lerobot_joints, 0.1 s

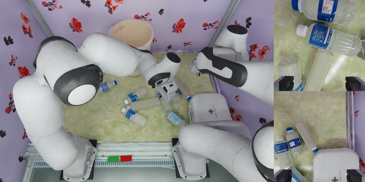R joints 3 -34 -18 -161 -13 128 43, 333 -388 277, 1 0 -100, -3 -100 0, 75. L joints -44 21 -12 -121 8 131 43, 307 -142 141, -7 16 -98, -86 -50 -2, 69. Camera -127 -27 938, 48 1 -87, -1 -100 -2
{"right_j1.pos": 3.4, "right_j2.pos": -33.6, "right_j3.pos": -18.3, "right_j4.pos": -160.5, "right_j5.pos": -12.7, "right_j6.pos": 128.2, "right_j7.pos": 42.6, "right_grip.pos": 96, "left_j1.pos": -44.3, "left_j2.pos": 21.3, "left_j3.pos": -12.2, "left_j4.pos": -120.7, "left_j5.pos": 8.3, "left_j6.pos": 131.5, "left_j7.pos": 42.9, "left_grip.pos": 89}

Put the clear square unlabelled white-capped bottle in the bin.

{"right_j1.pos": 3.4, "right_j2.pos": -33.6, "right_j3.pos": -18.3, "right_j4.pos": -160.5, "right_j5.pos": -12.7, "right_j6.pos": 128.2, "right_j7.pos": 42.6, "right_grip.pos": 100, "left_j1.pos": -44.3, "left_j2.pos": 24.5, "left_j3.pos": -13.9, "left_j4.pos": -120.9, "left_j5.pos": 11.9, "left_j6.pos": 134.1, "left_j7.pos": 52.7, "left_grip.pos": 92}
